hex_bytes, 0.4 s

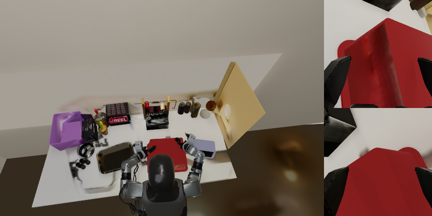R 154 1149 448, -30 72 62, 75 58 -31, 82. L -58 1151 411, 56 47 68, 74 -65 -17, 82. Camera 1227, 2 84 54, 100 -2 0

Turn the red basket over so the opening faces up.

7C97E58358008008000007D5836834800800800000
